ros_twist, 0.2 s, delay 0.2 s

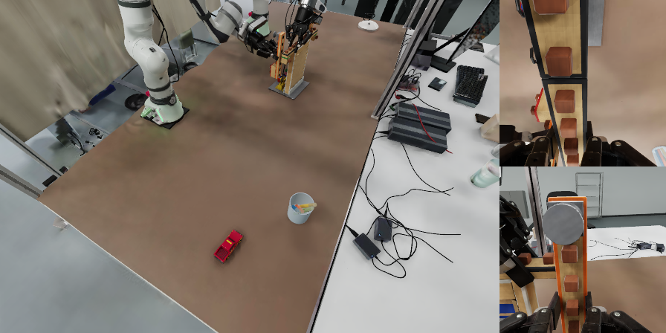R 432 -119 250, 96 -13 -27, -13 -99 0, 31. L 484 -62 271, -6 -50 -87, 99 -12 0, 32. Camera 850 -1135 850, -29 50 -82, 87 49 -1

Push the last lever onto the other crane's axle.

right_twist: {linear: {x: 0.022, y: -0.005, z: 0.000}, angular: {x: 0.00, y: 0.00, z: 0.00}}
right_gripper: {position: 0.000}
left_twist: {linear: {x: -0.013, y: 0.002, z: -0.005}, angular: {x: 0.02, y: 0.05, z: -0.01}}
left_gripper: {position: 0.000}
